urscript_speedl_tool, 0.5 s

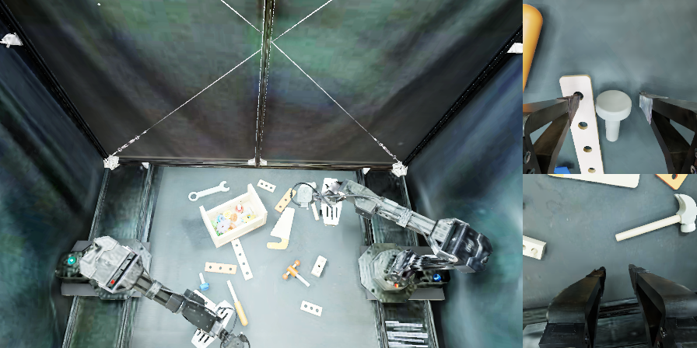R 253 1060 401, -11 99 9, 8 -8 99, 22. L -103 1213 53, 3 100 0, -63 2 -78, 57. Camera 1227, 4 89 45, 100 -4 0

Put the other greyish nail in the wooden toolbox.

speedl(in_tool([0.000, 0.000, 0.000, 0.00, 0.00, 0.00]), a=5) # right
rq_move(159) # right
speedl(in_tool([0.000, -0.002, -0.003, 0.00, 0.00, 0.00]), a=5) # left
rq_move(27) # left
